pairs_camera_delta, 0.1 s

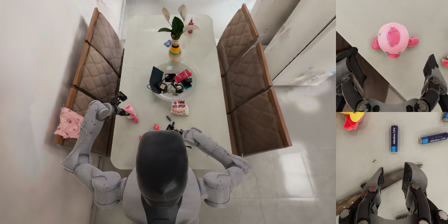R 53 175 1204, -43 11 90, 48 -81 33, 31. L -316 -17 1169, 34 -2 94, 75 60 -26, 101. Camera 1237, -1 -38 -93

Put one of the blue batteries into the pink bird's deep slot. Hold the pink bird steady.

R: position x=-6 y=-2 z=+6 rotation rx=+0.1 ry=+0.0 rz=+0.0 grip=-1 | L: position x=+3 y=+0 z=+10 rotation rx=-0.1 ry=-0.1 rz=-0.1 grip=-1
